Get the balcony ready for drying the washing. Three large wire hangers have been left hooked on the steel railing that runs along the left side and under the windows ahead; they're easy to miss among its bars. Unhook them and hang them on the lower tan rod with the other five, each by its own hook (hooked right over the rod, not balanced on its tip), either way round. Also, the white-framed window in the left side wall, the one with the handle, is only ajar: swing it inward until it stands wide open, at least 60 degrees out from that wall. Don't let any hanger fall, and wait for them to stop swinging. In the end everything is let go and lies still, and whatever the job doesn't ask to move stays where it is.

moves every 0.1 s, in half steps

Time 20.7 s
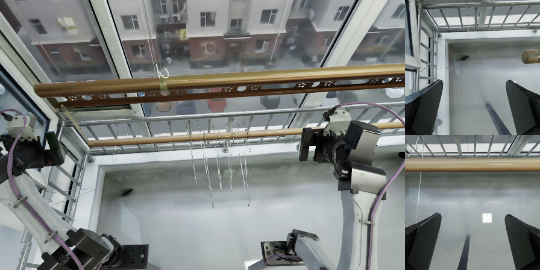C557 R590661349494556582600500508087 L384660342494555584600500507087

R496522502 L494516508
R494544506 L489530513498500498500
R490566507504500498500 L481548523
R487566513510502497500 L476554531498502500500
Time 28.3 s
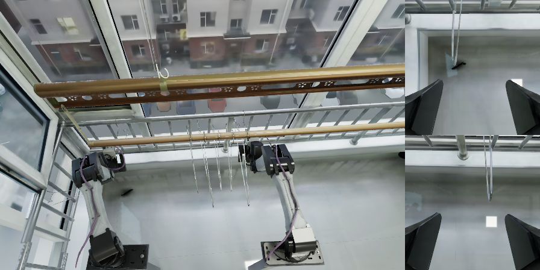C557 R567805420492562578599500510087 L378808401492563577599500510087

R498496504
hold
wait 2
R511514519 L483514517
R520524533502502500500 L470526532
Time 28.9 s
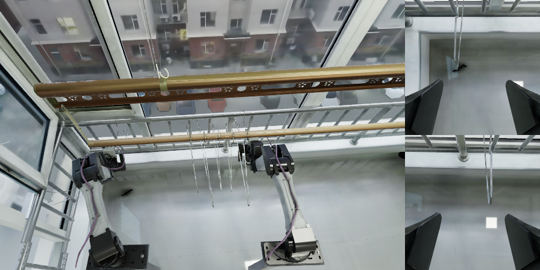C557 R567805421492561579599500510087 L377808403492562578599500510087

R522528533 L468530528498498498500
R521534523 L481540513490500493500
R513532517494502500500 L488548499486500491500
R507530516 L490550495484500491500
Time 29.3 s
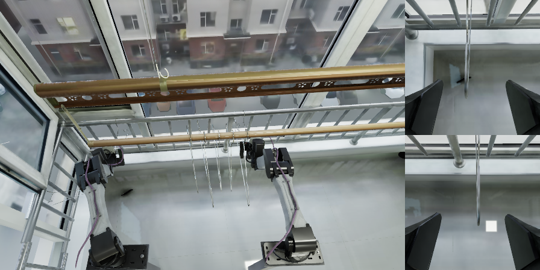C557 R571810429493559580600500509087 L372810413490558581599503510087

R505526512 L493546490484498491500
R508522508 L493540488486498491500
R506518502 L495532484486498493500
R504516500496500500460 L497530484488500493460
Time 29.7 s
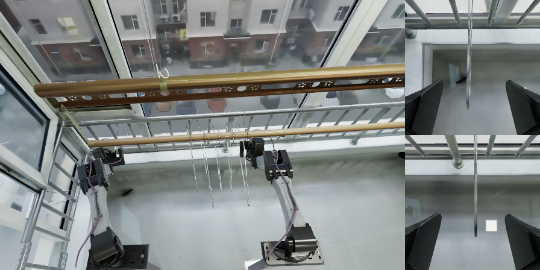C557 R571812431493560580600500508087 L371813415490559580599502511087

R502514504496500500460 L497528486488500493460
R502514508498500500466 L495530490488498493466
R502516508496500500490 L497530490488498493490
R502514504496500500494 L499528486488498493494
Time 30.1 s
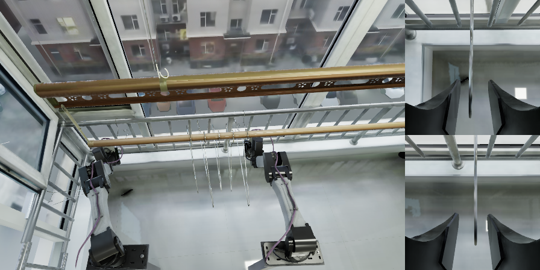C557 R571814433493560580600500508039 L370815417490559580599502511038

R502512498 L501526482488500493500
R504508496 L501524480488500493500
R502506496 L501520480490500495500
R502504498 L501518480490500495500
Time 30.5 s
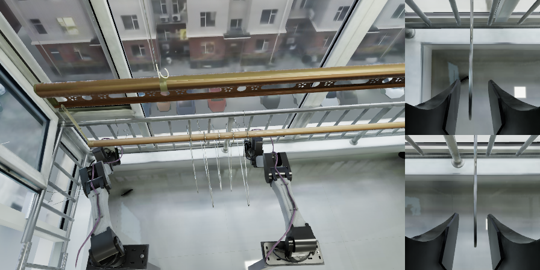C557 R571814433493561579600500508039 L370816416491560580599501511038

R502504498 L501518480490500495500
R502504498 L501518480490500495500
R502504498 L501516482492500496500
L499510488494500498500
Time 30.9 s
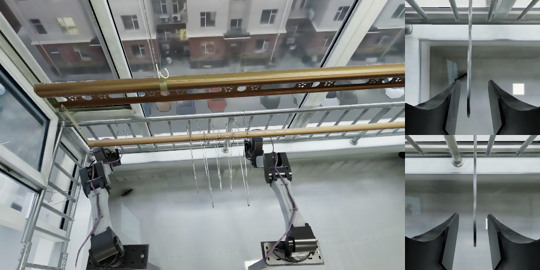C557 R572815432493562579600500508039 L371817415492562578599500511038

L497508490
L496504494
hold
hold
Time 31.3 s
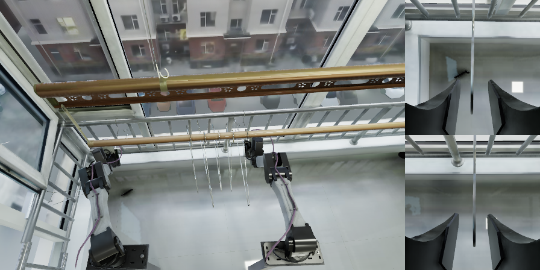C557 R572815432493562579600500508039 L370818414491563577599500511038

hold
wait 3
R500498500500500500461 L502500502500500500462
R500498500500500500461 L502500502500500500462
R500500500500500500480 L502500502500500500480
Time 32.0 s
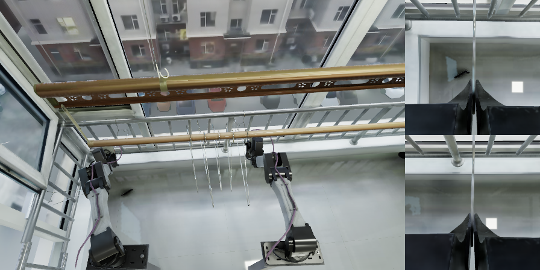C557 R572815432493562579600500508002 L370818414491563577599499511002

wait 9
R500494504 L502494504
R500492506498500500498 L502492506498500500498
R500486508 L499486510
R499482512494500500498 L499480512496500500498
R499474514494500500498 L497474514494500500498
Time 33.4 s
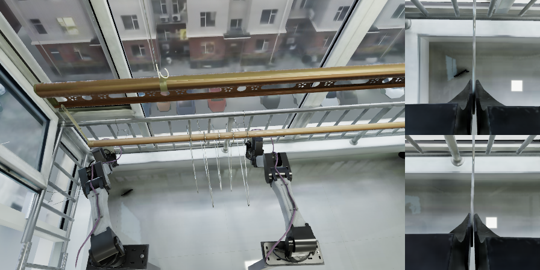C557 R572815432493563578600500508003 L370818414492564576599499511003

R499466516492500500498 L497466516494500500498
R499456520494500500498 L495458518492500500498
R499446524492500500498 L495448522492500502498
R499436526492500500498 L495438524492500502498
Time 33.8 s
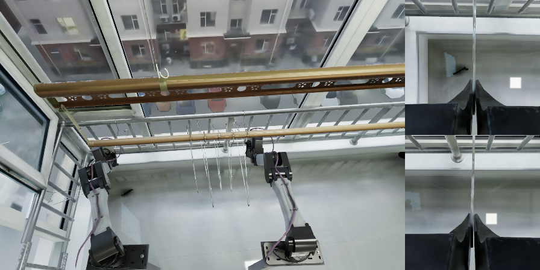C557 R572815432494565576600500508003 L370818414493566575599498511003

R498428528494500500498 L495428526492500502498
R496418530 L492418528494500504498
R496412532498500500498 L492412530
R498404530 L490404530
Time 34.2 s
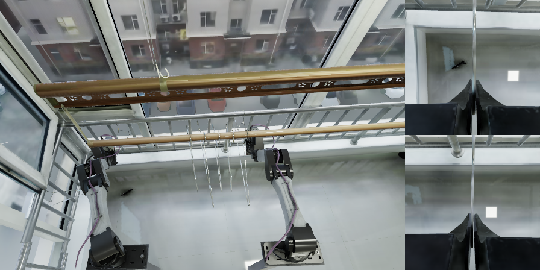C557 R572811433494570571600500508003 L371814413494571570599497511003

R498400530 L488398531502500506498
R499400522508500500498 L488396527506500506498
R499404520510500501498 L486394527510498509498
R499414512514500501498 L487404517514498509498
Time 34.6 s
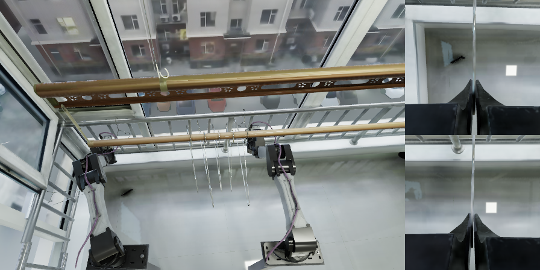C557 R572805430494572569600500508003 L372808411496574567599496511003

R499418514520500501498 L483412517517498511498
R500424508524500501498 L484422507521500511498
R500434502526500501498 L486436497522500509498
R499438510526500501498 L488446495520500507498
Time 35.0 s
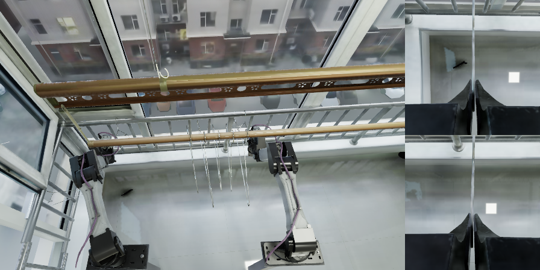C557 R572803424494571570600500508003 L372802411493568573599498511003

R499438516526500501498 L489462487516500505498
R498432528530500502498 L489472481512500503498
R498426534532500502498 L489476475508498502498
R498420540532500502498 L490482469506498500498
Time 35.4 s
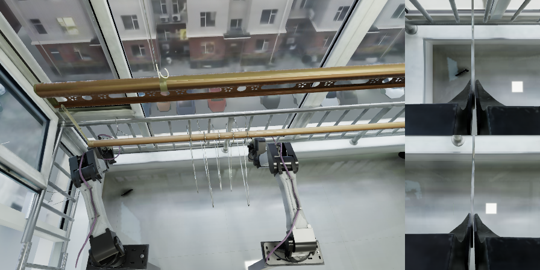C557 R573806419494570571600500508003 L373800410492562578599500510003

R498418544532500502498 L490486467
R498418544532500502498 L490490465502498498498
R498420540532500502498 L490488467
R498422542528500502498 L491482481
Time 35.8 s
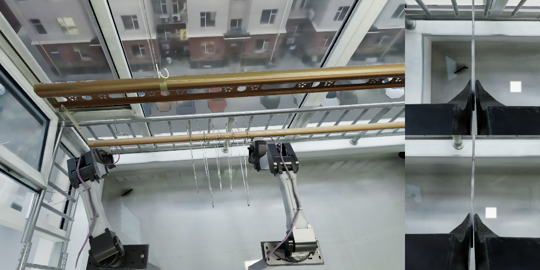C557 R573806417494568573600500509003 L373803405492562578599499511003

R497422546526500501498 L490472497
R497420552526500501498 L489460511508500504498
R497422550524500501498 L489458515510500505498
R497424548522500501498 L489458515510500505498
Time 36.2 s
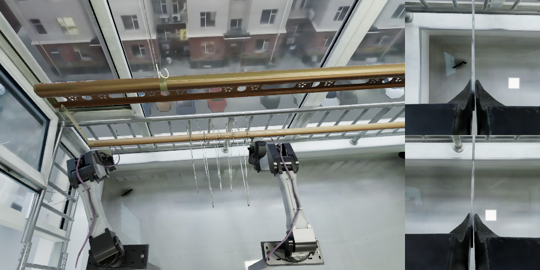C557 R573805417494566575600500509003 L373805402493565576599498512003

R497426546522502501498 L485454521512500505498
R498432544520502501498 L480450529514500507498
R498448536516502501498 L482454529514500507498
R499474518508502500498 L487470521510500505498
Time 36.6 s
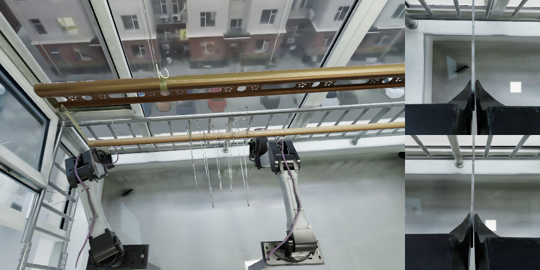C557 R573797423493559580600500509003 L372800404492562578599499512003

L498492506
R501514490 L504508494
R501514488 L504512492
R501514490 L504512492
R501514490 L504510494
R500512492 L504510494
R500512492 L504510494
R500510492 L504510494
R500510492 L504510494
R500510492 L504510494
R500510492 L502510494
R502510492 L504510494
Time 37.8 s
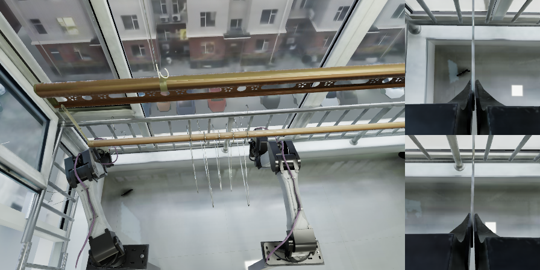C557 R573795424493558581600500509003 L371798405491560580599500512003

R502510494 L502510494
R502508494 L502508494
R500508496 L502508494
R500506496 L502508496
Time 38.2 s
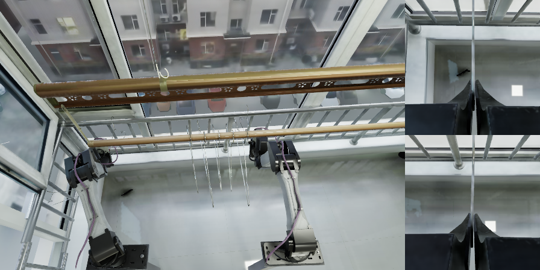C557 R573795424494558581600499508003 L371798405491560580599500512003

R500506498 L502508494
R500504498 L502508496
R508500470502498502498 L505492474496504496498
R517498441504498504498 L507478452492506496498
R517490443508498504498 L505470452494506496498
R520454465518498505498 L494430472500506500498
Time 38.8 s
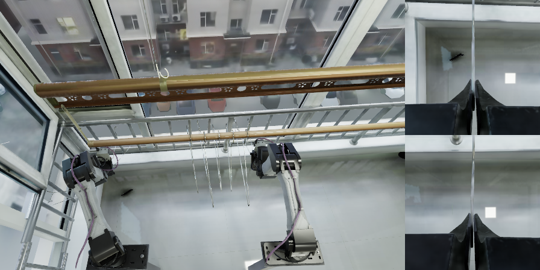C557 R576805407495567574600500507003 L375803393496567574599494511003

R514416495532494508498 L486398493508508504498
R512404493537492510498 L489388487508510504498
R505408514536492508498 L488410497508510504498
R505412512534492506498 L495422486504510502498
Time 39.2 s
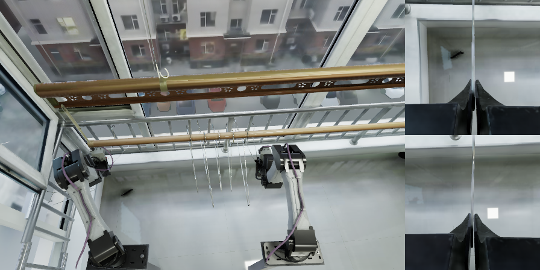C557 R580802397494565576600502506003 L374793389498567575599494508003

R506410500532490506498 L504430472500510500498
R511408483530490506498 L512424457496510498498
R510418501530492506498 L505432476500510500498
R508416502530490504498 L507428480500510502498
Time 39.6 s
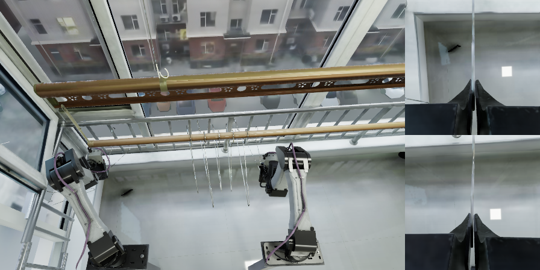C557 R582798387493563577600505505003 L376786381501569573600492506003

R504410496528488504498 L514428473498510502498
R507404478526488501498 L525426455494510500498
R506416498526490501498 L516436471496508502498
R509406486522488499498 L522428465494510502498
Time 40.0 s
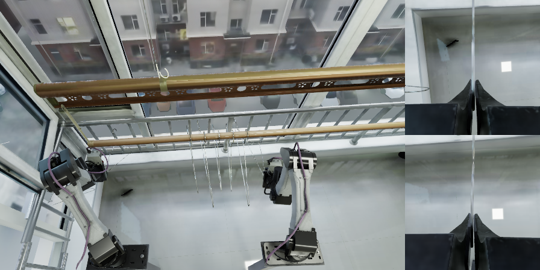C557 R584792377492562578600507505003 L379779375504571571600492503003

R510390468518488499498 L535418450490510501498
R509368444512488499498 L554408431486512501498
R509362442508488498498 L558400431486512503498
R501364454504486496498 L562404431486512505498
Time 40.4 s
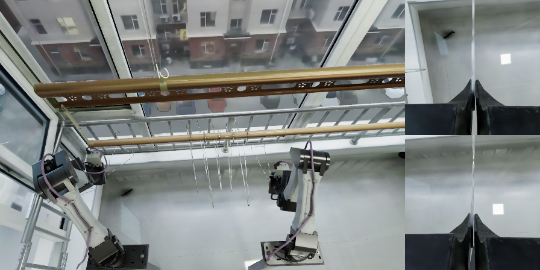C557 R587776364492564576600507505003 L386766365506574567600492499003

R495372454498486496498 L568412428482512505498
R489394449490488497498 L576420422480512505498
R486416435482488497498 L577424420478512507498
R484436427476490499498 L577428414476510507498
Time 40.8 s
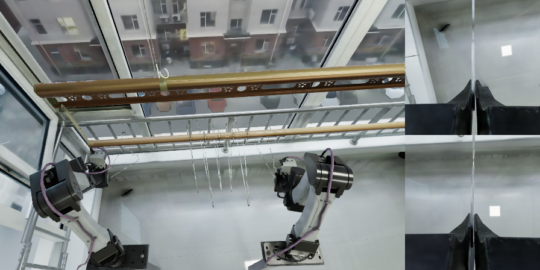C557 R587755359492563577600505507003 L397751355508577563600495493003

R482448419472492498498 L577430412476508507498
R483454417472492496498 L577434406476508507498
R483460415472494496498 L578438400474506507498
R481464413470494496498 L578442396474506507498
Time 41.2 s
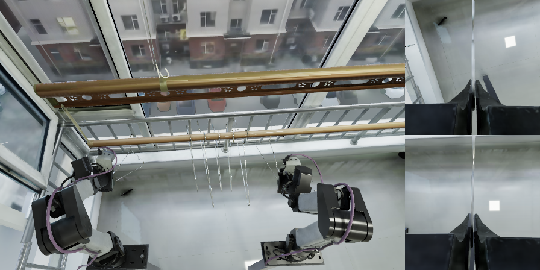C557 R586742352492567574600505507003 L408738346509580559599499486003

R483466411470494496498 L580444394474504505498
R485464407470496496498 L576446388474502505498
R485460409472496496498 L575448384472502504498
R485450411476496495498 L571450378472500504498
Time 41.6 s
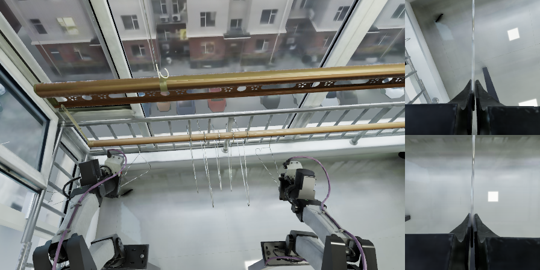C557 R584734341492572569600503508003 L421726335510582556598503479003

R487438417480498495498 L567452374474500505498
R489426413482500497498 L557446373476500505498
R491422407484502497498 L549438377480498505498
R494418395484502497498 L539430378486498503498
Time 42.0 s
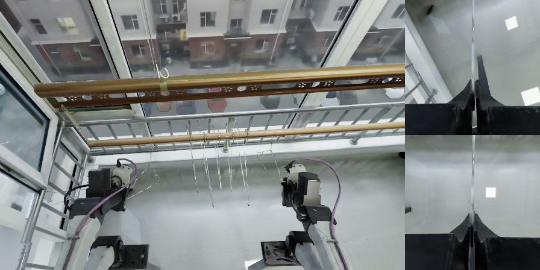C557 R582722331493573568600501509003 L433716320513584552596502471003

R494416384484500497498 L531424378490498503498
R499412374486500497498 L515426375494498502498
R503410370488502499498 L503426372496500502498
R508414364490502499498 L487426373502498498498
